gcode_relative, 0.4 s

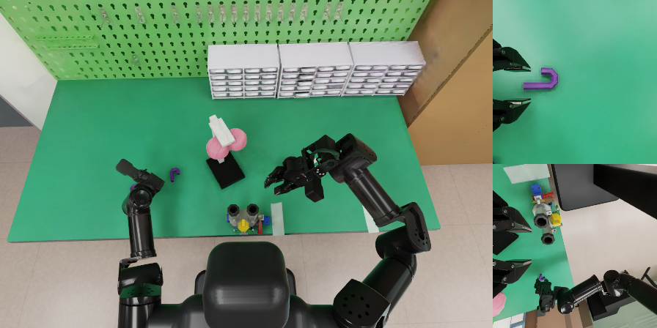R 395 -87 349, -21 68 -70, 23 73 64, 39. L 515 440 57, 24 44 -86, 88 -48 0, 38. Camera 28 -7 1248, 45 0 -89, 0 -100 0

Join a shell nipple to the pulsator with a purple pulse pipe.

T1 G91 G1 X0.5 Y-0.2 Z-0.4 A0.0 B0.0 C0.0 S39.0
T2 G91 G1 X5.0 Y7.5 Z-16.8 A0.0 B0.0 C0.0 S37.6
